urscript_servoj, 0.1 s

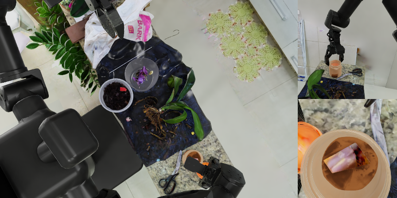R joints 35 -158 15 -103 -38 -24 25, 402 -386 12, 0 -1 -100, 87 50 -1, 73. L joints 32 118 52 -88 61 -63 -71, 361 144 459, -4 -86 -50, -8 51 -86, 95. Camera 271 -133 1198, 8 13 -99, 83 -55 0
servoj([0.6093, -2.7578, 0.2602, -1.7947, -0.6632, -0.4122, 0.4295]) # right
rq_move(57) # right
servoj([0.5574, 2.0620, 0.9101, -1.5278, 1.0627, -1.1056, -1.2340]) # left
rq_move(0) # left

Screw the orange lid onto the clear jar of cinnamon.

servoj([0.4110, -2.7364, 0.2676, -1.8622, -0.6480, -0.4006, 0.5109]) # right
rq_move(108) # right
